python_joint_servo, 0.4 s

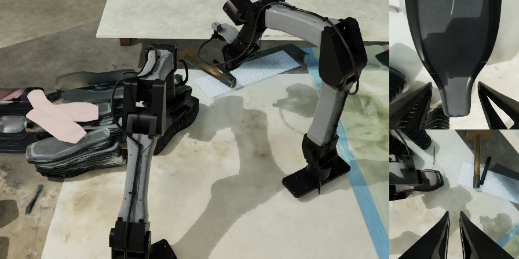R joints 9 90 81 -58 -3 -8, 359 -216 196, 37 11 -92, 30 -96 0, 21. L joints -37 143 130 -79 0 27, 383 -6 53, -2 1 -100, -90 -44 1, 84. Camera -493 401 994, 61 -35 -71, -50 -87 0
right.servo_j([0.153, 1.570, 1.415, -1.019, -0.056, -0.137])
right.gripper.move(0.021)
left.servo_j([-0.640, 2.496, 2.276, -1.373, 0.001, 0.475])
left.gripper.move(0.084)

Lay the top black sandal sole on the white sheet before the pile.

right.servo_j([0.153, 1.568, 1.425, -1.015, -0.062, -0.136])
right.gripper.move(0.022)
